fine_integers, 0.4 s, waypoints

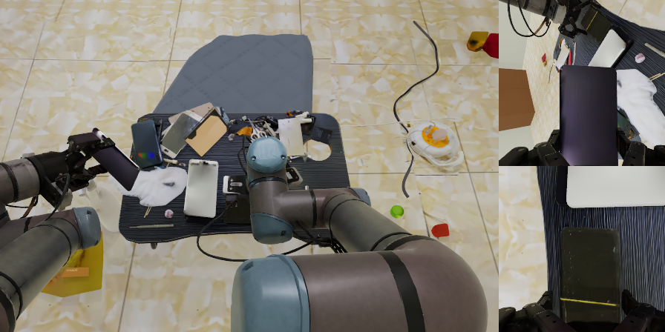R 399 -58 8, 0 0 -100, 100 0 0, 88. L 448 295 189, 61 -55 -57, -43 38 -82, 71. Camera 31 -25 967, 46 0 -89, 4 -100 2
39945,-5782,844,22239,22159,35,8760,44826,29469,18860,-10192,22780,-11890,7095

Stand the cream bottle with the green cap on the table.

40661,-13763,8764,22226,22147,67,8760,44843,29471,18867,-10190,22776,-11892,3139
